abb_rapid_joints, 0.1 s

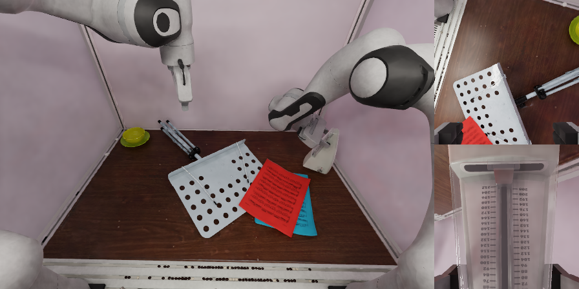R joints 9 39 2 -96 -45 78 14, 528 -464 174, -51 -79 -35, 84 -54 0, 61. L joints -3 -7 -30 -117 -4 110 -92, 434 111 397, 0 1 -100, 96 27 0, 77. Camera -87 4 652, 77 0 -64, 1 -100 1
T_ROB_R: MoveAbsJ [8.7,39.4,1.9,-96.2,-45.0,77.8,14.1], vmax, fine, tool0;
T_ROB_R: g_MoveTo 61.3;
T_ROB_L: MoveAbsJ [-3.1,-7.3,-29.5,-116.7,-3.8,110.0,-91.8], vmax, fine, tool0;
T_ROB_L: g_MoveTo 77.2;

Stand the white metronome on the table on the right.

T_ROB_R: MoveAbsJ [8.5,42.2,1.6,-95.4,-45.7,79.5,14.8], vmax, fine, tool0;
T_ROB_R: g_MoveTo 51.0;
T_ROB_L: g_MoveTo 77.4;
